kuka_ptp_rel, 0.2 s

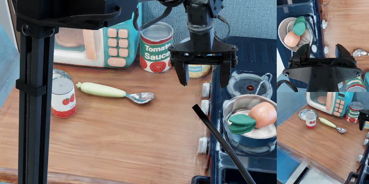R joints -20 15 4 -7 64 -17, 336 -138 142, 1 -15 -99, -1 99 -15, 51. Camera -208 -164 590, 72 17 -67, 23 -97 0

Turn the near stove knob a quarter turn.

PTP_REL {A1 2.31, A2 1.23, A3 5.50, A4 -4.98, A5 -7.32, A6 5.51}
GRIP(52.0)
